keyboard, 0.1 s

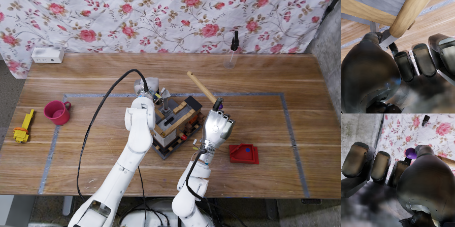R 167 783 472, 21 41 89, -47 84 -27, 16, tips 3 -158 236, 3 -184 238, 9 -150 145, 31 -152 139, 49 -153 126. L -46 883 570, 22 96 15, -39 -5 92, 15, tips -30 159 223, -30 185 222, -17 159 128, 3 163 122, 21 171 111. Camera 1041, 0 87 49, 100 0 0

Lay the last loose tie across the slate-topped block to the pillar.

R> a15 f1 s2 i2 q2 l2 x16 L> x15
